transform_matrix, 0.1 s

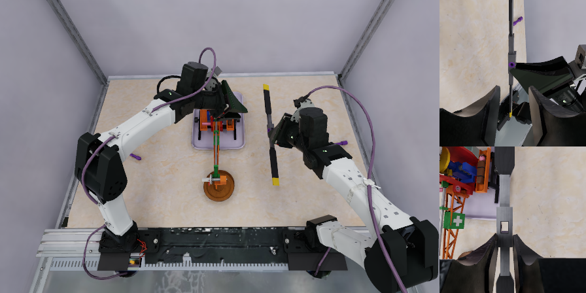R 320 -182 173, 79 32 -52, 8 -90 -44, 19. L 362 -67 237, 31 -83 -47, -10 -52 85, 36. Camera -114 -18 855, 49 2 -87, 0 -100 -2
right matrix: 0.610 0.079 0.788 0.320 -0.302 -0.897 0.323 -0.182 0.733 -0.435 -0.523 0.173; gripper: 0.019
left matrix: 0.945 -0.099 0.312 0.362 0.219 -0.519 -0.827 -0.067 0.243 0.849 -0.469 0.237; gripper: 0.036

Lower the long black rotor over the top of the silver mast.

right matrix: 0.576 0.276 0.769 0.312 -0.239 -0.843 0.482 -0.153 0.781 -0.462 -0.420 0.198; gripper: 0.000
left matrix: 0.938 -0.110 0.329 0.366 0.232 -0.505 -0.831 -0.070 0.258 0.856 -0.448 0.242
